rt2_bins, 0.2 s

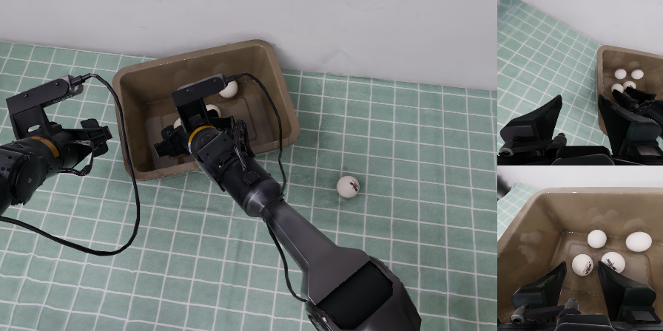R 478 158 50, 52 44 -73, 56 -82 -9, 51. L 390 299 136, 57 6 -82, 39 -90 21, 62. Camera 131 -9 753, 37 6 -93, 13 -99 -1

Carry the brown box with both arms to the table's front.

0 123 118 146 129 128 128 123 129 125 129 128 128 128 96
